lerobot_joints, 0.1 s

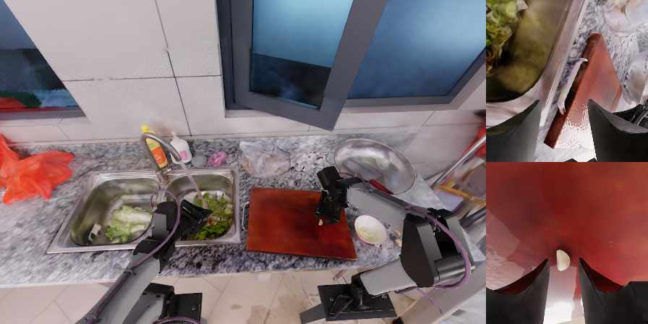R joints 11 87 54 -47 9 41, 258 -264 50, 20 -12 -97, -51 -86 0, 30. L joints -11 52 22 -4 12 -64, 266 190 108, 75 -36 -55, 34 -50 80, 49. Camera -88 65 802, 66 -3 -75, -5 -100 -1
{"right_j1.pos": 11.0, "right_j2.pos": 87.4, "right_j3.pos": 54.0, "right_j4.pos": -46.5, "right_j5.pos": 9.0, "right_j6.pos": 40.5, "right_grip.pos": 34, "left_j1.pos": -11.1, "left_j2.pos": 52.0, "left_j3.pos": 21.7, "left_j4.pos": -3.7, "left_j5.pos": 12.1, "left_j6.pos": -64.4, "left_grip.pos": 56}

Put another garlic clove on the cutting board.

{"right_j1.pos": 11.0, "right_j2.pos": 87.4, "right_j3.pos": 54.0, "right_j4.pos": -46.5, "right_j5.pos": 9.0, "right_j6.pos": 40.5, "right_grip.pos": 34, "left_j1.pos": -11.1, "left_j2.pos": 52.0, "left_j3.pos": 21.7, "left_j4.pos": -3.7, "left_j5.pos": 12.1, "left_j6.pos": -64.4, "left_grip.pos": 57}
